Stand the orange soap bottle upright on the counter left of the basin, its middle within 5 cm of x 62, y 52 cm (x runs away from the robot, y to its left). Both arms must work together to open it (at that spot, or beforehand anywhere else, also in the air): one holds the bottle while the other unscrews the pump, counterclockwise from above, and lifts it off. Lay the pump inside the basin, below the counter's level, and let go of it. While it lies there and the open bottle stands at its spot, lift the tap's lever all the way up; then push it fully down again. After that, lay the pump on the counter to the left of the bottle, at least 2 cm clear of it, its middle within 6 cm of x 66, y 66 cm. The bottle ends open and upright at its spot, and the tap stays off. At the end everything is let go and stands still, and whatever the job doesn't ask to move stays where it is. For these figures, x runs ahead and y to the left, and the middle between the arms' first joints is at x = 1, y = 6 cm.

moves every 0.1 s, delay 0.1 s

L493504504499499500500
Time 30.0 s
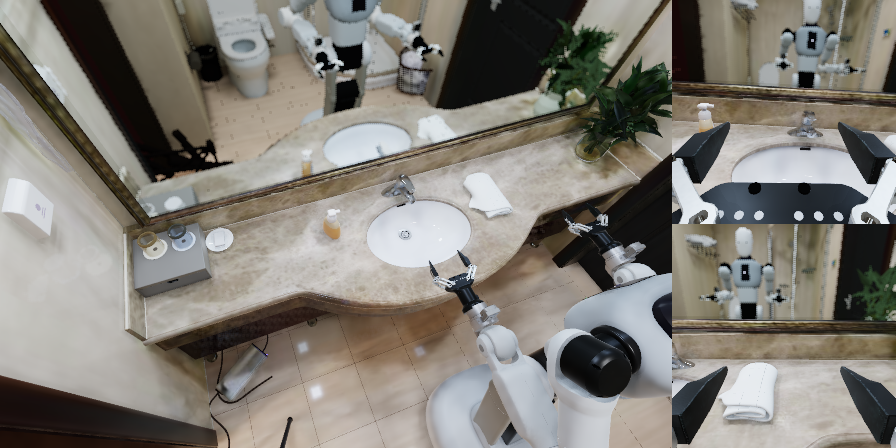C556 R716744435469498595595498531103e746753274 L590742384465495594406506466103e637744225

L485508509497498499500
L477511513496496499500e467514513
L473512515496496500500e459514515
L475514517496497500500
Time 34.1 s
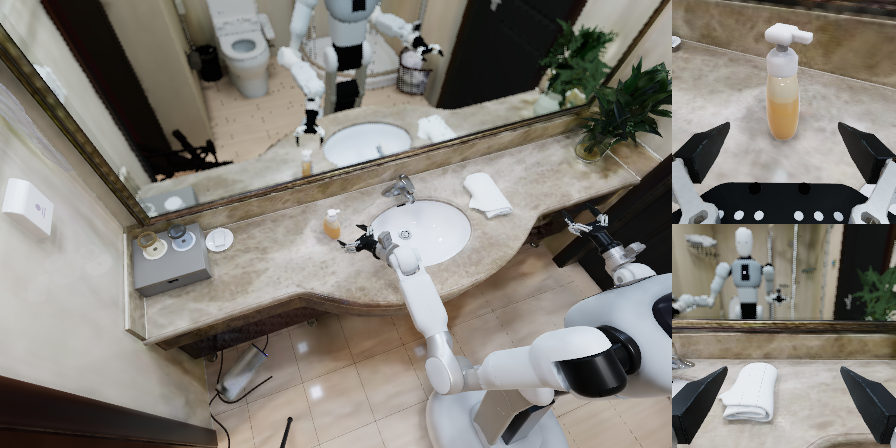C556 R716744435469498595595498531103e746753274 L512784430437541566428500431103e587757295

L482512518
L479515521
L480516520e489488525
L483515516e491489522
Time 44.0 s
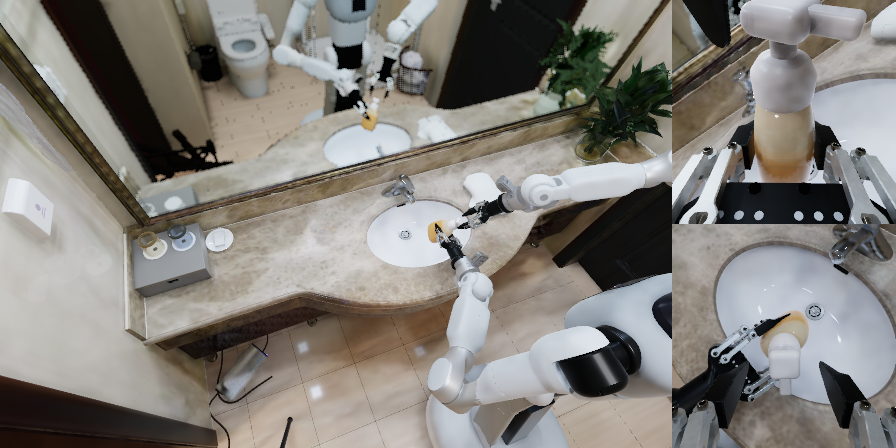C556 R619764427451585518548509587069e740667407 L608784438483519597413450495047e584757283

R495509502500499500500e484485499
R497509504
R497507504
R497507502e488492499
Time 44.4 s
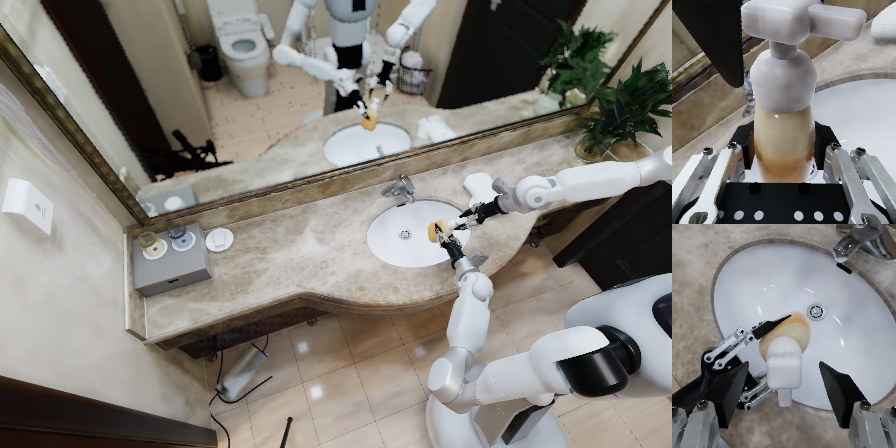C556 R617766428451585518547509588069e736664407 L608784438483519597413450495047e584757283

R497508501e486490499
R498507503
R498505502
R498503500499500499460
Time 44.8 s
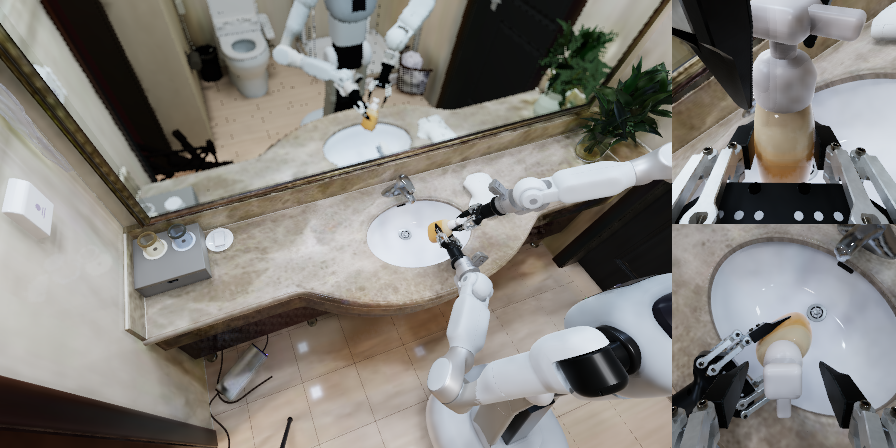C556 R616769429451585518547509588069e732662407 L608784438483519597413450495047e584757283

R500502500499500499460e495496499
R500501500500500500460e497496499
R501500501501500500461
R500500500500500500465
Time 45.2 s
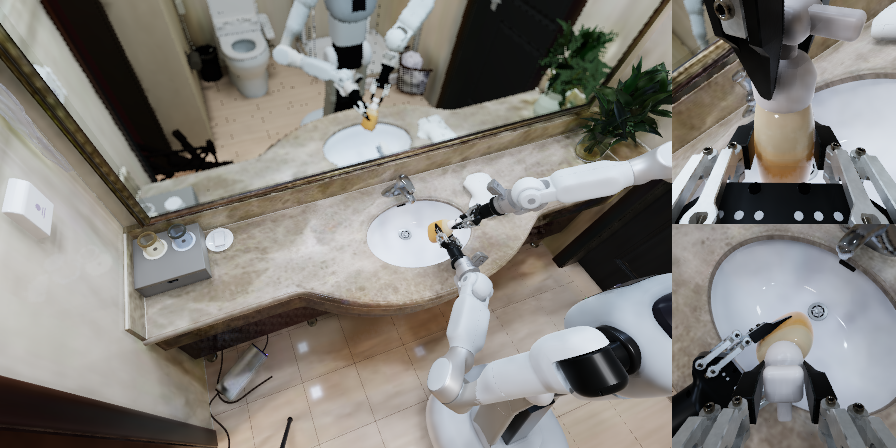C556 R616770428451586517547509588036e731662407 L608784438483519597413450495047e584757283

R500500500500500500465
R501500500500500500465
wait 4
R500500500506490498490
R500500500512481496490
R501500500517472494490
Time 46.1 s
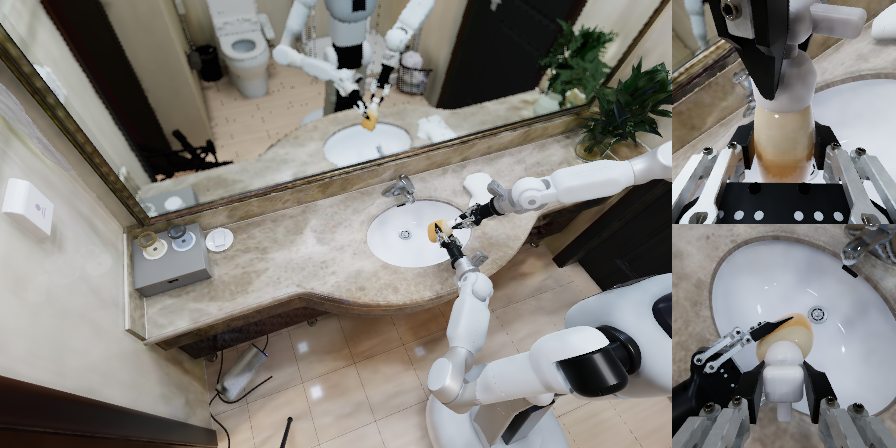C556 R616770428451585517538503592036e730660406 L608784438483519597413450495047e584757283

R501499500521465492490
R501499500522463492490
R501499500522463492490
R501499500522463492490
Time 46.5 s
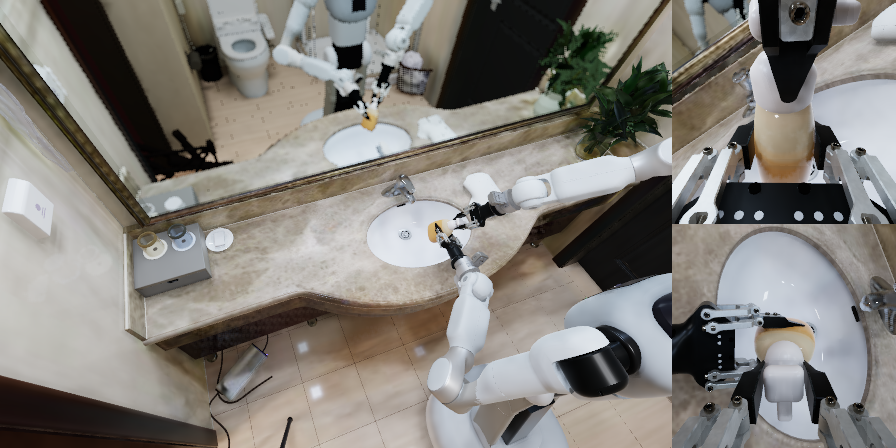C556 R616769428450585518480469593036e725652404 L608784438483519597413450495047e584757283

R501499500522463492490e490488494
R501499500522463492490e494493496
R501499500522464492490
R501499500522463492490
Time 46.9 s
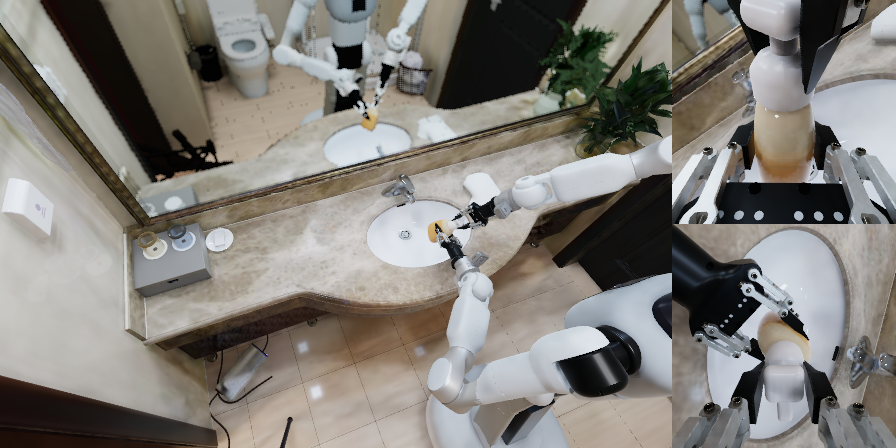C556 R617769428450585518433449553036e720647401 L609784438483519597413450495047e584757283

R501499500522463492490e494494496
R501499500522463492490e500500500
R500500500521464493490
R500500500512480496490
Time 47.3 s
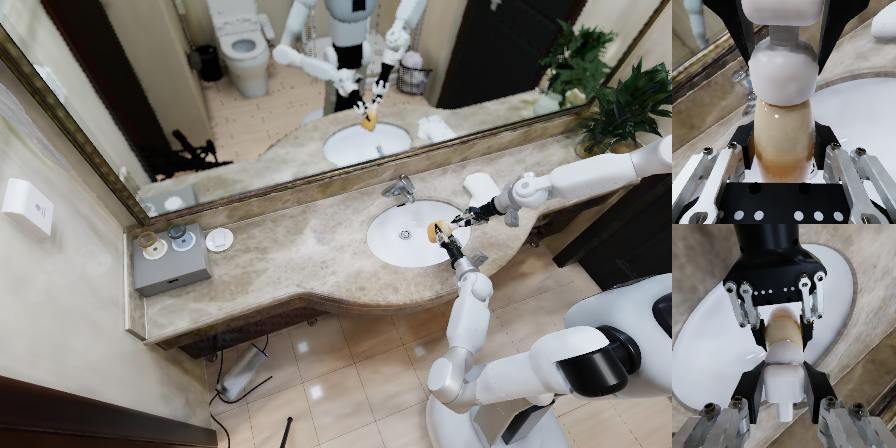C556 R617769428449584518414450491036e718644400 L608784438483519597413450495047e584757283

R500500500503496499490e501501501
Re505504503
hold
hold
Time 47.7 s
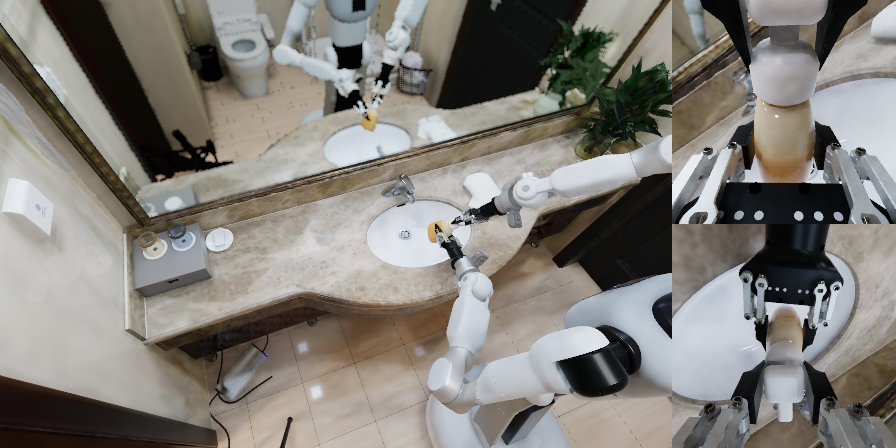C556 R617769429449584518414451486036e717643399 L608784438483519597413450495047e584757283

R501498500
R502495499
R504493499
R504493498e518506505
R504493498e520509507
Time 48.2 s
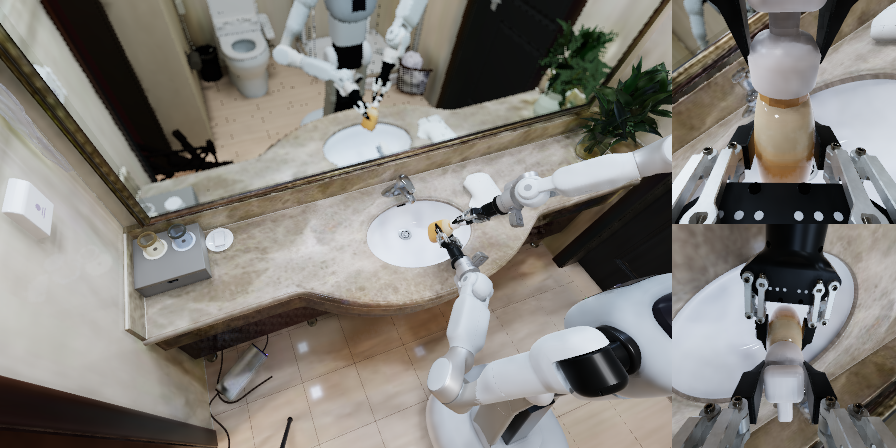C556 R618767428450584519414452485036e720643399 L609784438483519597413450495047e584757283

R503494498
R503494498
R503492498
R502491498e512502502
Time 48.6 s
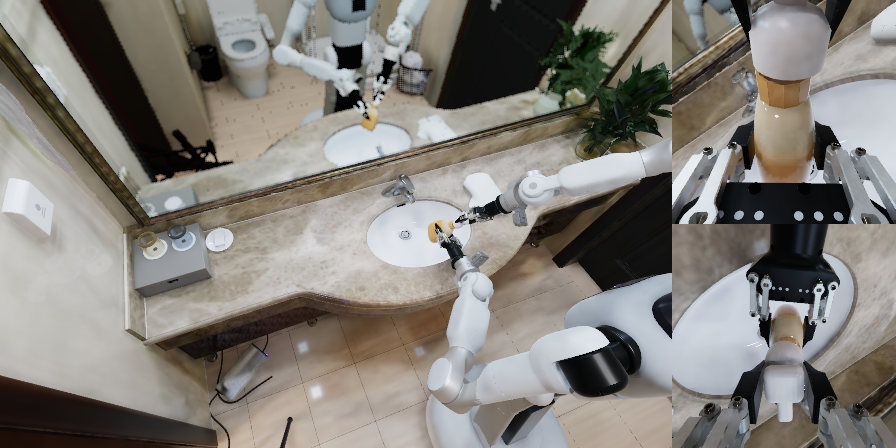C556 R620765428450584519414451486036e725644401 L609784438483519597413450495047e584757283

R501493498e512505503
R499497497
R499500497
R499500498
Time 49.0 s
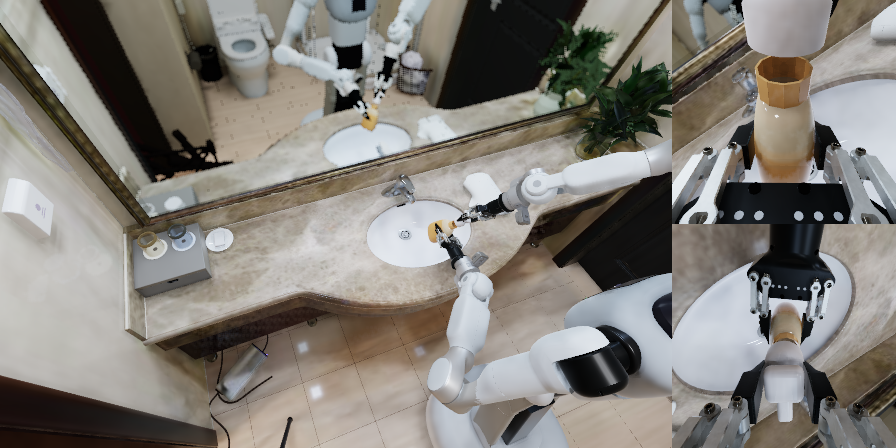C556 R621763428450584519414451486036e728645401 L609784438483519597413450495047e584756283

R499499498
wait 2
L491500498499499498490
L482500496499498497490
L473499493499497496490
L470500491499496494490
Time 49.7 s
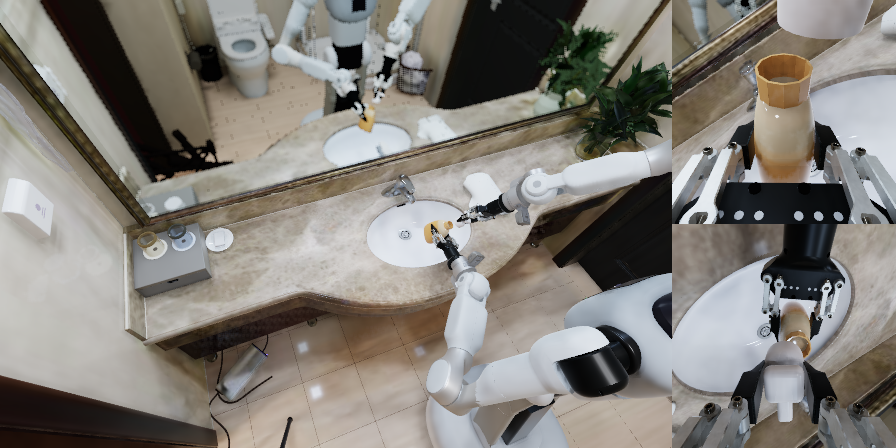C556 R621763427449584518414451486036e728645401 L602784436481521596412454493047e583755281

L468498491499495494490
Re505507503 L469499491499496494490
R500508506499503500490e503514506 L469499491499496494490
R499516511497506500490 L467499491499495494490
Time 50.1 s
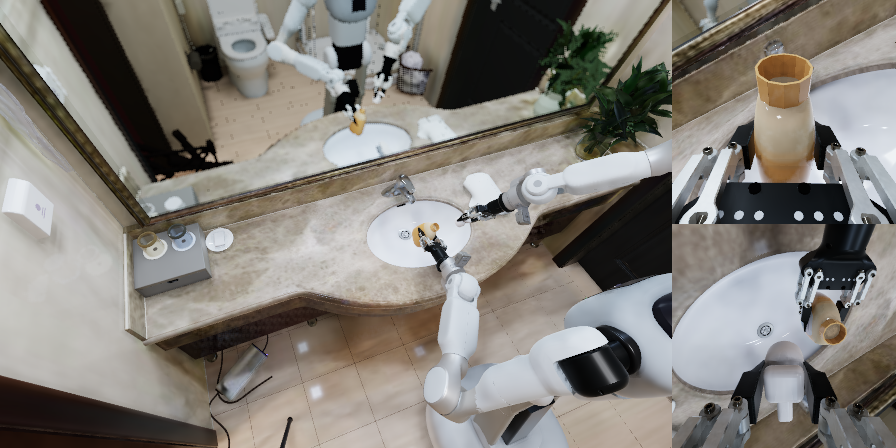C556 R620763428449584519414451487036e728647402 L587784433476525594409462487047e580753276

R500525518496509500490 L468498491499495493490
R499528522496511500490 L468498491499496494490
R500532521496512500490e496534511 L468498491500496494490
R500533521496512500490e497536510 L468499491500495494490e500498490
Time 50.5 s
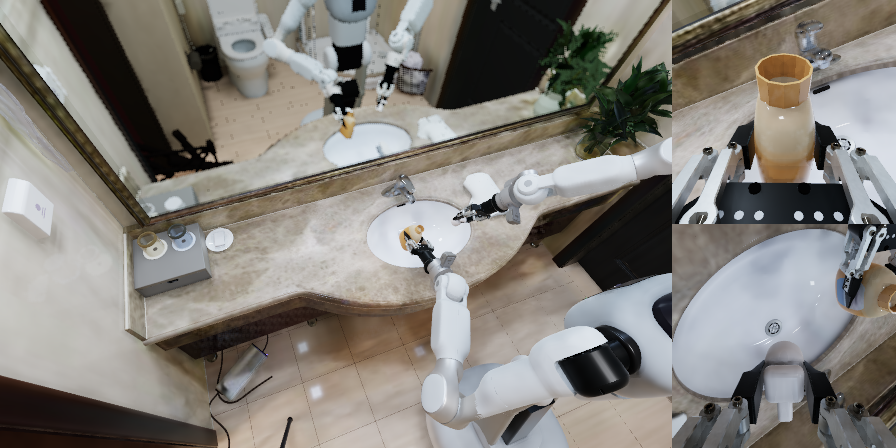C556 R620773436453585522413451502036e726656405 L573784429472529592407470481047e577750272

R498534518495512501490 L468500491499495494490e501499491
R498534518495512501490 L467501491499495494490
R496535514496511501490 L466500491500495494490
R496536513496512501490 L466500491500495494490
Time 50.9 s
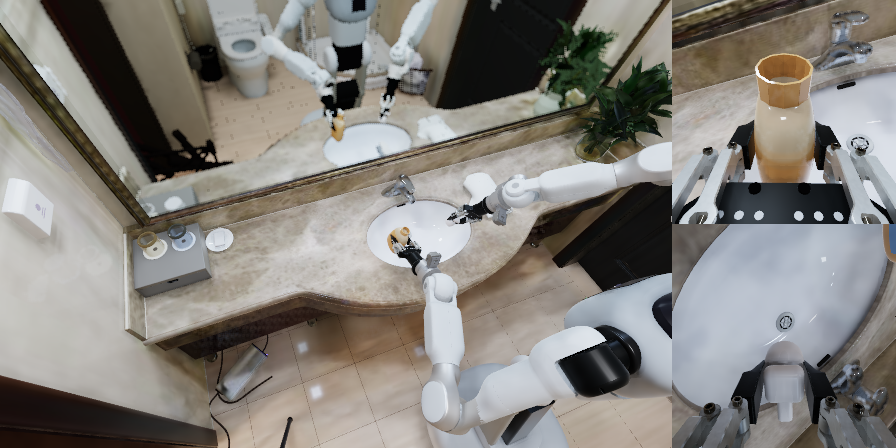C556 R620786443455586524415450520036e723669408 L560784425467532589406478473047e576749269

R494537509496512501490e492542503 L467500491499495494490
R493537508496511501490e493544502 L466500491499495494490
R493539505495511501490 L466500491500495494490
R494539506496511500490 L466501490500494494490
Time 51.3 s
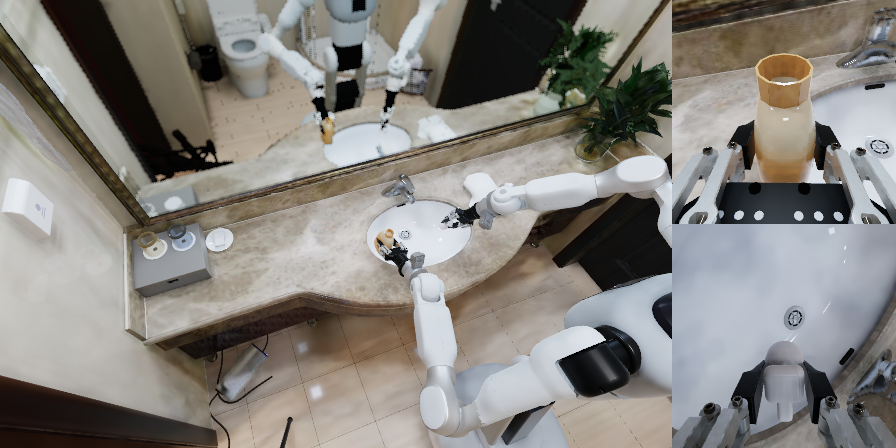C556 R618800447458587527421451536036e719683408 L546784422464536586407487466047e575747267

R494538505497509500490 L466501490499494494490
R495538504497508501490e491541494 L466501491499495494490
R496538504498506501490e493542493 L465500491500495495490
R496540502497506501490 L465500491500494495490
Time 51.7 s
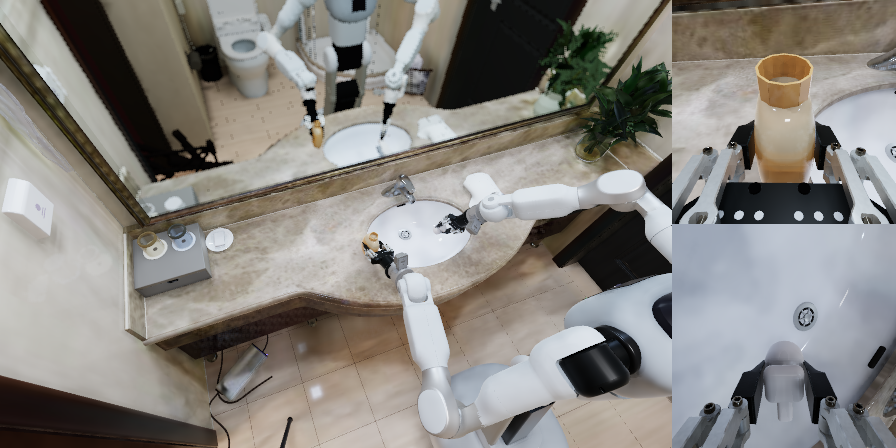C556 R616814450461588528426452546036e714696406 L532784418460539583409494459047e574746266

R496537501498504500490 L470506493500495495490
R497530502 L477509495501497496490
R498524502e494525491 L482511496501498497490
R500515501e500519494 L489506498
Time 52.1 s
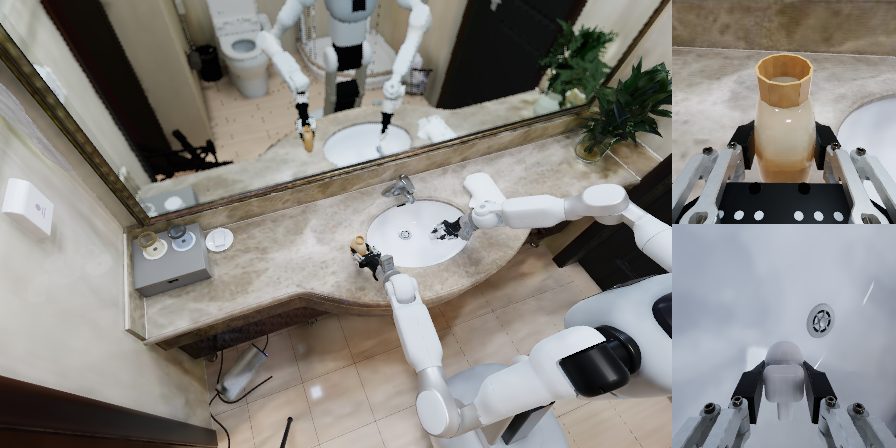C556 R614826451462588529427452548036e710707403 L522787415458542580411499454047e573745267

R499513498 L494506500
R498513500 L497508501
R499513501 L498510500
R499511500 L499509501
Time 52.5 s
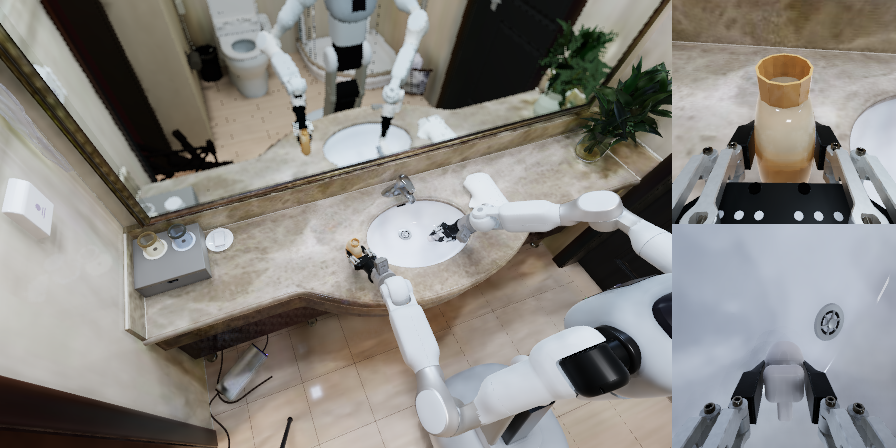C556 R614830451461588528427452550036e709712401 L519791415457542580412500453047e573745267

R500509500 L499507501
R500509500e501513495 L499507501
R500510500e501514494 L500507501
R499510498 L500506501
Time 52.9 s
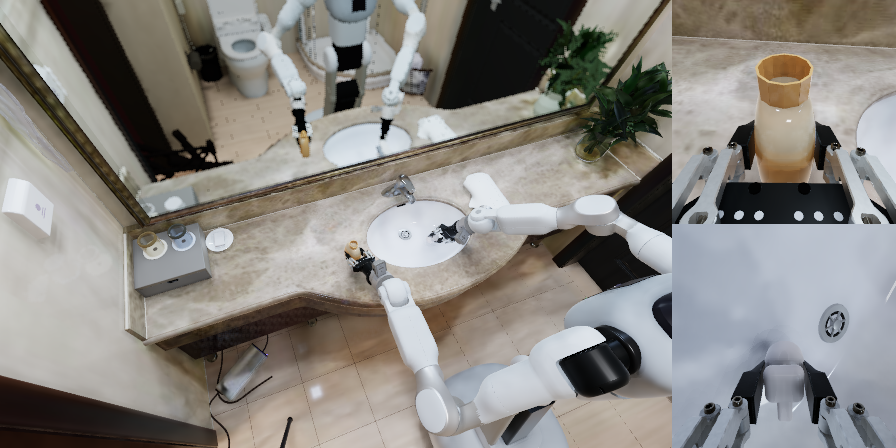C556 R614833451461588528427452549036e708715400 L518793415457542580412500453047e573746268

R500506500 L501504501
R499502500 L501502502
L502501502
L503501501
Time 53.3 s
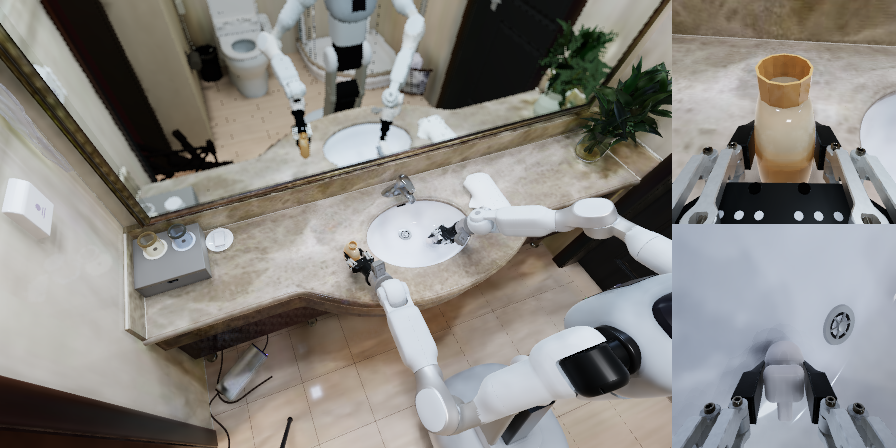C556 R614835451462588528427453550036e708717399 L517794415457541580412500453047e574746268

L503501501
L503501501
L503501501
L503501501
L503501501
L503501501
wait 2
R500502500
R500504500
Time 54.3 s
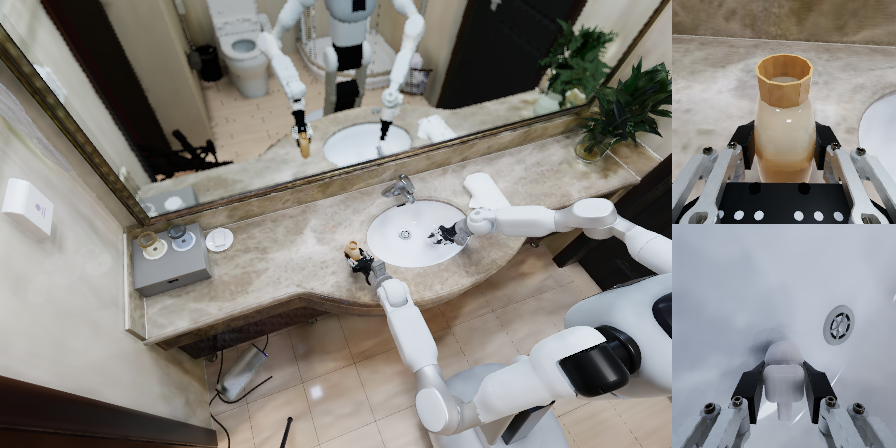C556 R613835451462588528427452550036e708718398 L518794415457541581412500453047e574746268

R501506500
R501507500
R501507500
R501507499
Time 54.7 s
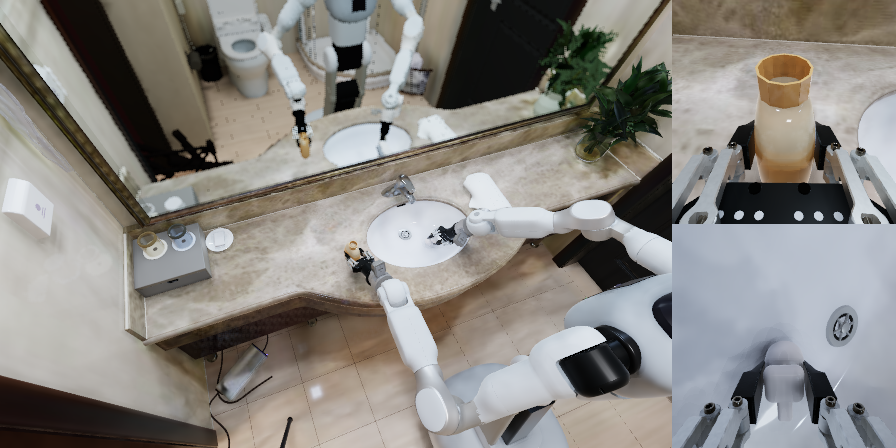C556 R613837452461588528428452550036e707719398 L518794415457541581412500453047e574746268

R500500500
R500500500
hold
hold
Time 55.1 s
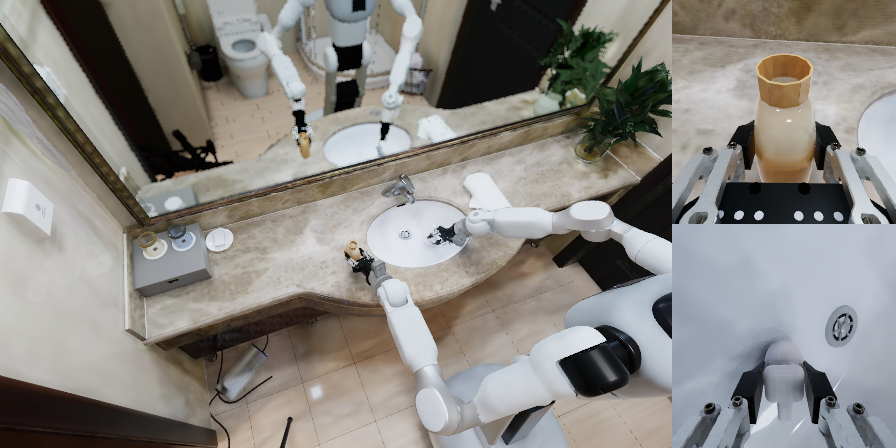C556 R613837452461588528428452550036e706719397 L518794415457541581412500453047e574746268

hold
R500500500500500500514 L500500500499499500540
R499499501500500500506 L500500500499499500540
R498499502500500500510 L499499500500500500535
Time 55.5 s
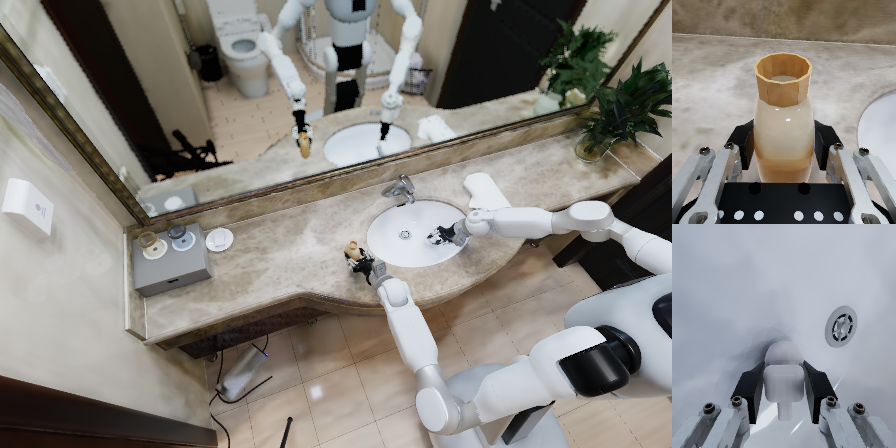C556 R613837452461588528427452549043e706719397 L519794415457542580412500453070e574746268

R497498502500500500505 L497499499500500500516
R497498502500500500511 L497499499
R497497502500500500508 L496499498
R496496504500500500516e500505497 L499494493
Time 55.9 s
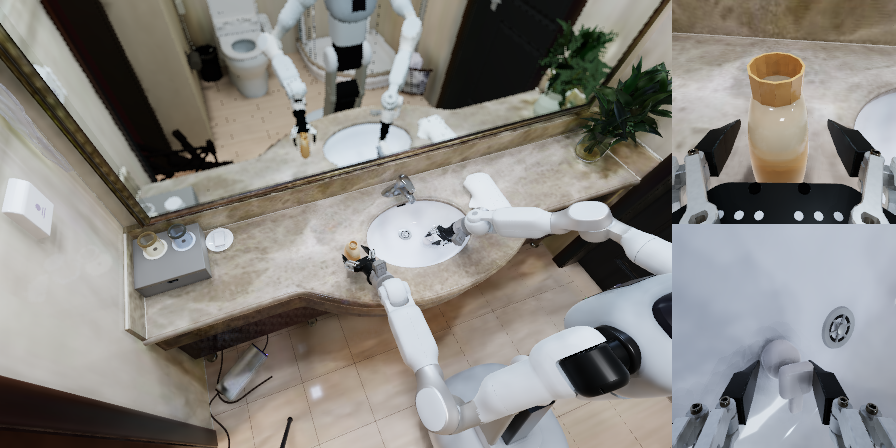C556 R612837453461588528427452549053e705719397 L519794415458542581411501454086e574746267

R495496505500500500513e499506497 L502489487
R499486499499502501508 L505482482
R505476495 L507479479
R507466495 L508479480
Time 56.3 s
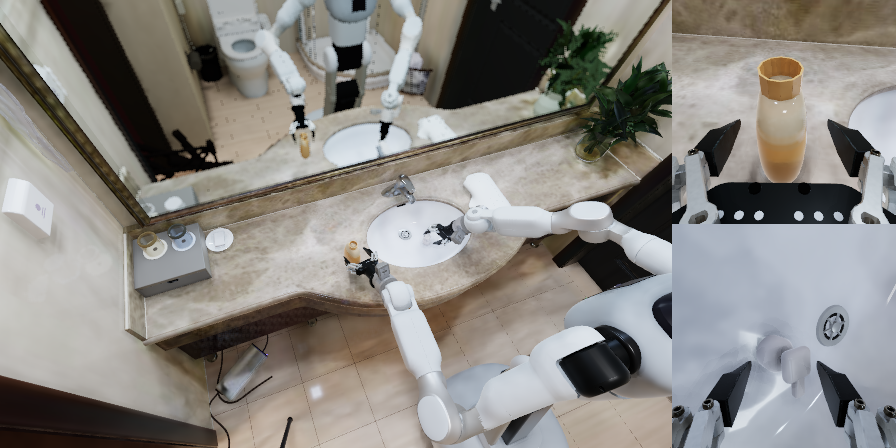C556 R612832452462588528427453550064e708718398 L522789409458542580412501453086e574744262

R508465495 L507483484
R506468495 L505486487
R503481497e517495505 L501491492
R502484498e514498503 L500492493
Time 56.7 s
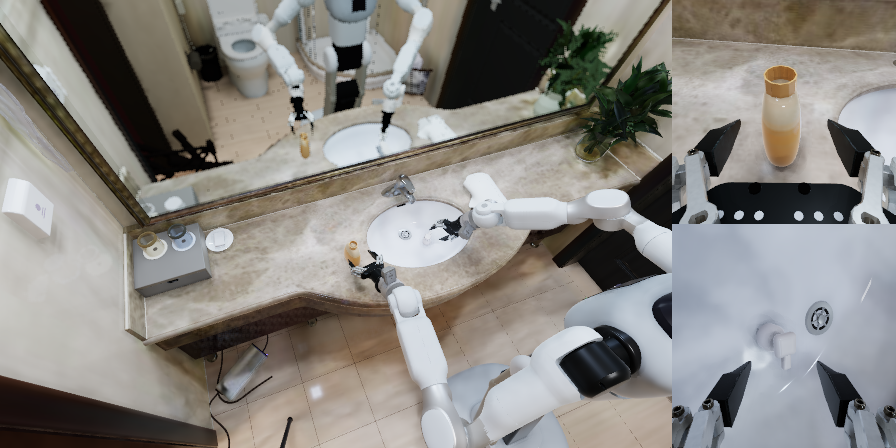C556 R615820451462588529427452549064e717711403 L525784404458542581411501454086e574740255

R503486495 L500492492
R504485497 L500492492
R503486499 L500493493
R502489499 L499495494
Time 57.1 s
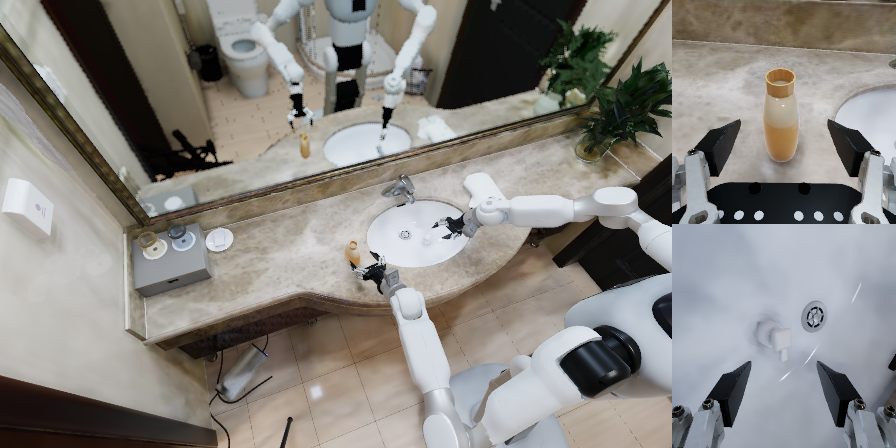C556 R616816450462588528428452550064e721710404 L526782401458542580411501454086e574739252

R502490499 L498495496
R502491499 L498496496
R502491500 L498495495
R502491499 L498495495e495492496
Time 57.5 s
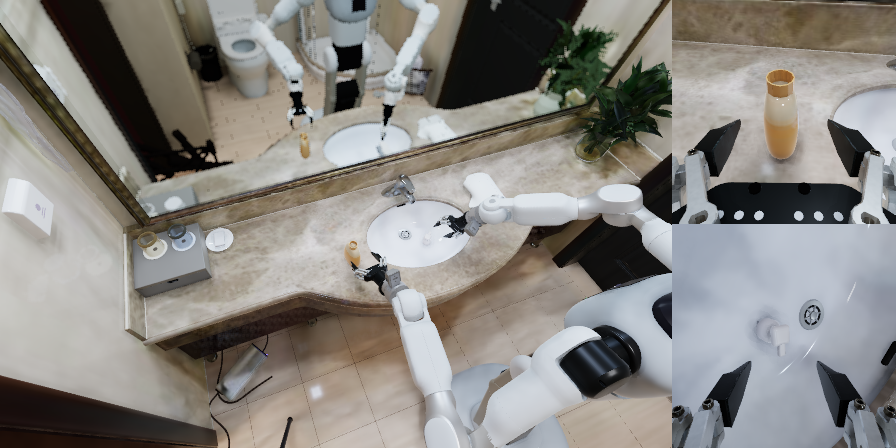C556 R617813449462588528427452550064e723708405 L527780400458542581411501454086e574738251

R501493500e507502500 L498496497e494492497
R500496500e505503499 L498498499
L498500499
L497499499
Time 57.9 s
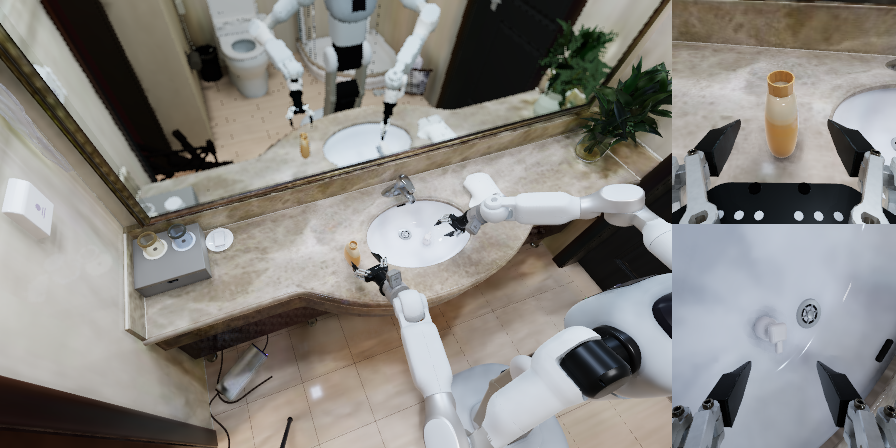C556 R617811449461588528428452550064e724708405 L527780399458542580411501454086e573736250

L497499499
L497499499
L498499499
L498499499
hold
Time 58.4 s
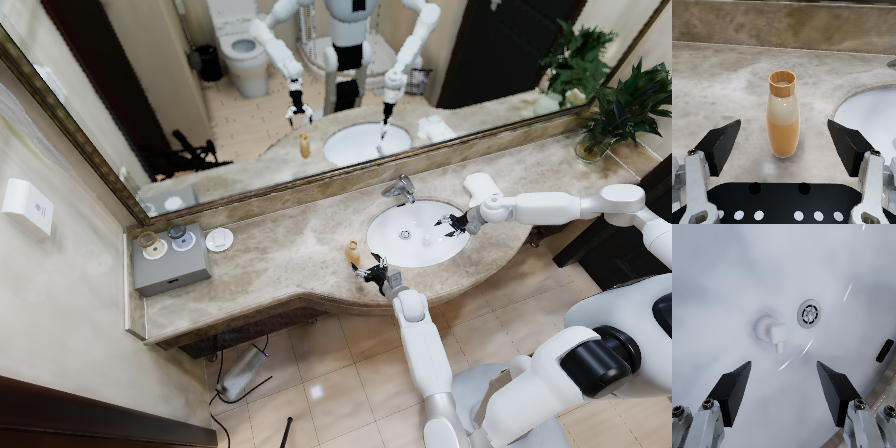C556 R617811449461588528428452550064e725708405 L527780399458542580412500453086e573737250

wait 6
R505486498500502502500 L509498502503498496500
R510473497500505504500 L518495504506497492500
R512465498500507505500 L525494506507497491500
R512463496500507505500 L523493506506497491500
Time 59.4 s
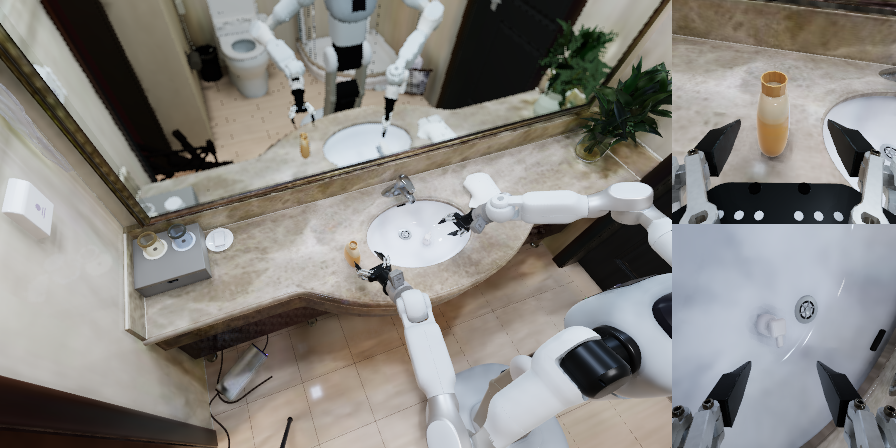C556 R621803448460586531433450555064e732706406 L532778400458541581414511450086e577740250

R512464495500506505500 L524493506506497490500
R516466495500506505500 L523492507507497490500
R520468496500507506500e535498495 L525492508508497490500
R518473496500506505500e532501494 L522492507507497491500
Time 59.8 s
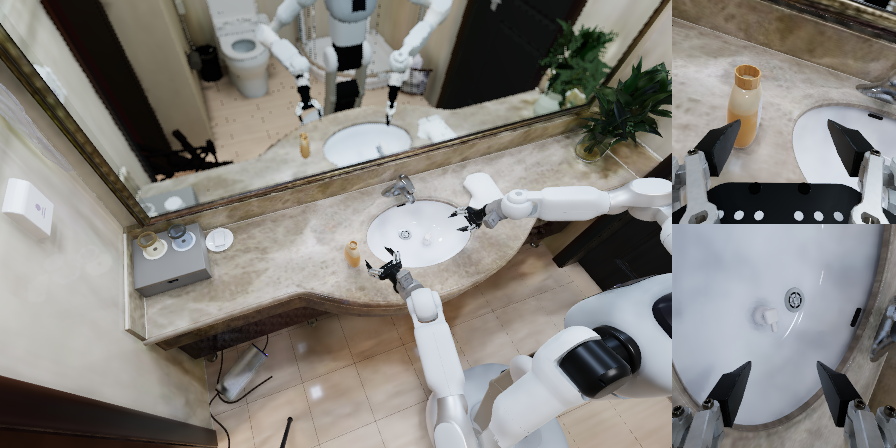C556 R628790446457583535443445562064e744702405 L542776402460539583419528448086e584746250

R522478494499506505500 L526492510508496488500
R526479493499507505500 L530492515509496486500
R531481495499507505500 L532493520510496484494
R530483494500506505500 L530494521510496484494
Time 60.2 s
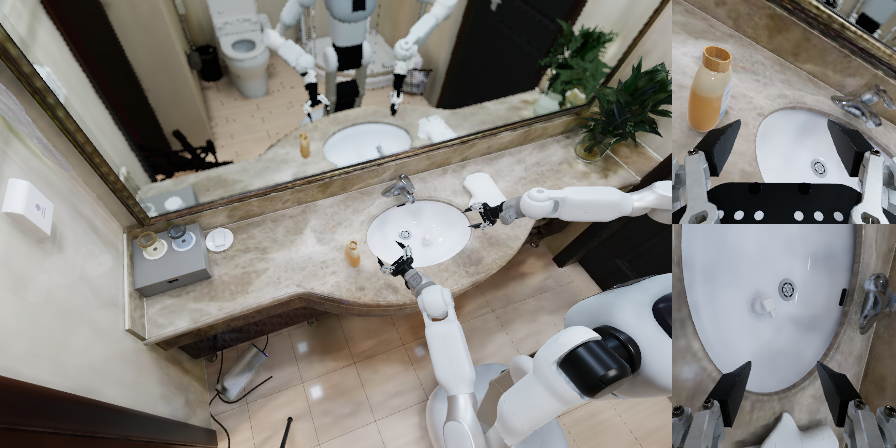C556 R638781444455581538453443568064e758702402 L553773408463537585430549448085e593754254

R533485495500507505500 L528496524509496484490
R533486494499507505500 L526498526509496484493
R533487495499507505500 L523499528509496485490
R533486495500506505500 L522502528508496485493
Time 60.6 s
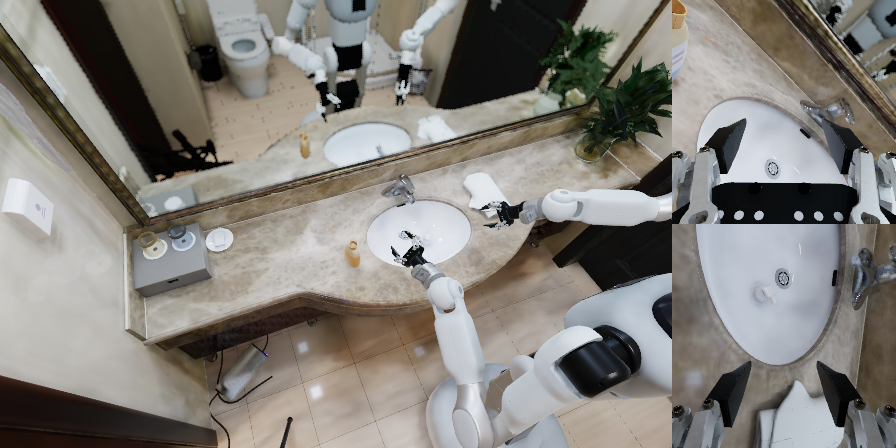C556 R651775442454578542465440572064e773701395 L563771418465533588447570453074e603762263

R533487494500506505500 L522502529508497484489
R533486494499507505500 L522502530508497484492
R533486494499507505500 L522502530508497484489
R534486496500506505500 L523501530508497484493
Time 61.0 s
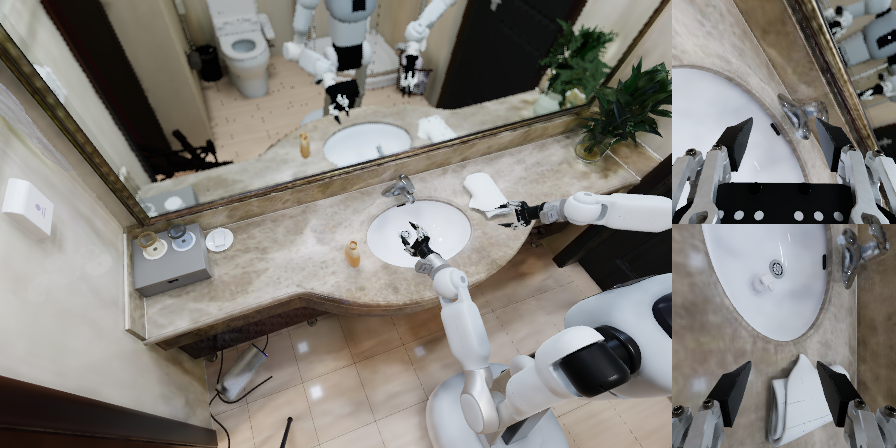C556 R662771440452576545475439575064e785699387 L571771428468531590464584459063e611767273

R534487495500506505500 L522502529507497484490e504503522
R534487495500506505500 L523502530507498484493e497501520
R533486495499506505500 L520503530506499486490
R535486495499507505500 L520503531506498486493
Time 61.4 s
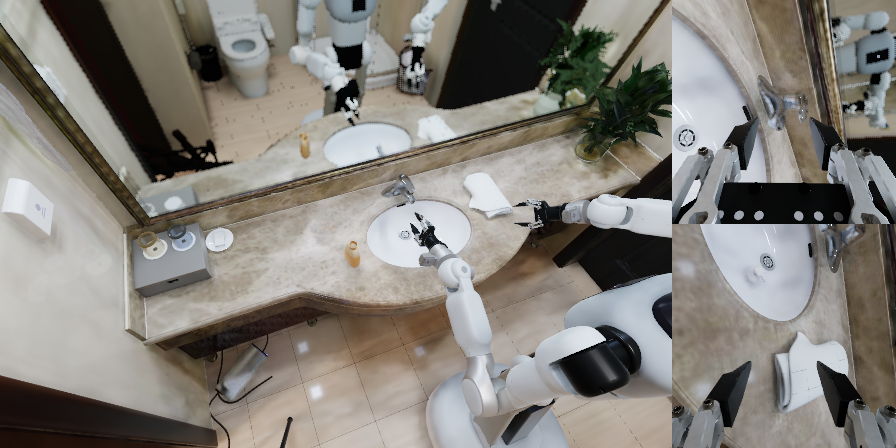C556 R677764437451572549488439578064e798694375 L580772441472528592489594468050e615768284

R521492498500504503500 L517503533505498488492e498500526
R507499499 L516504534504499489495e489497526
L508505534503500494500
L506506536502500496500
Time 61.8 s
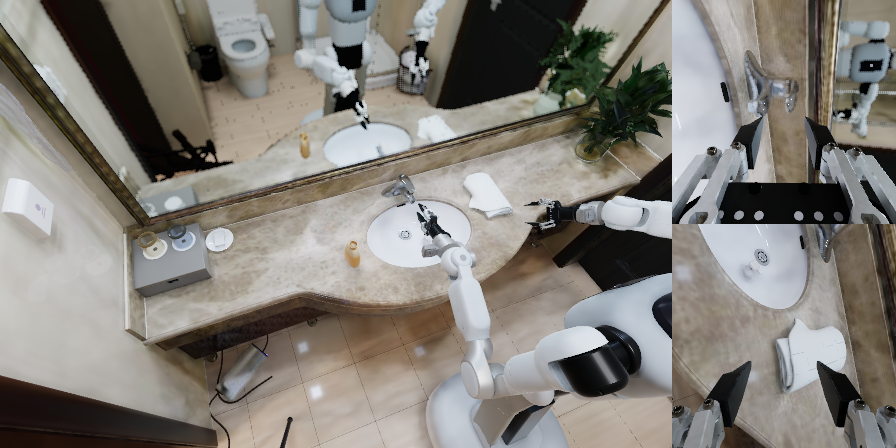C556 R683762437451571551492439579064e803691369 L586772454474526593504597475043e614768295

L503508536e485493532
L500507536e478490532
L497506521
L498505518
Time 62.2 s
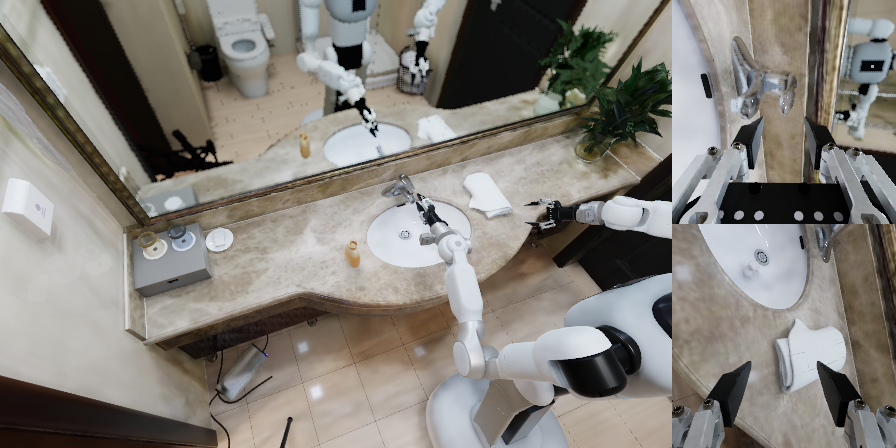C556 R683762437451571551492438578064e803691369 L586774467474525593506597475043e610765306

L497506521e486491519
L498503523e483489521
L496503513
L497503510
